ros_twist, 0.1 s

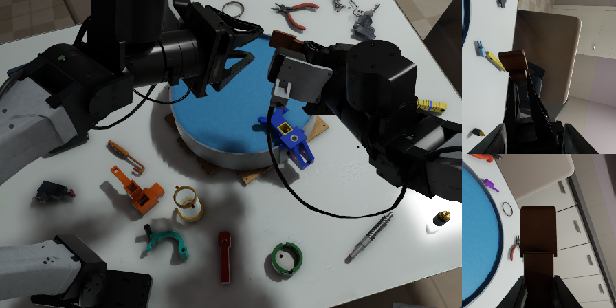R 348 -26 245, 84 47 -26, 42 -25 87, 19. L 302 58 309, 59 -70 -41, 29 -29 91, 40. Camera -88 -1 737, 46 12 -88, 13 -99 -7

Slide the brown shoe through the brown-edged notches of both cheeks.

right_twist: {linear: {x: -0.028, y: 0.012, z: 0.019}, angular: {x: 0.06, y: -0.16, z: 0.02}}
right_gripper: {position: 0.007}
left_twist: {linear: {x: 0.019, y: -0.025, z: -0.013}, angular: {x: 0.00, y: 0.00, z: 0.00}}
left_gripper: {position: 0.039}
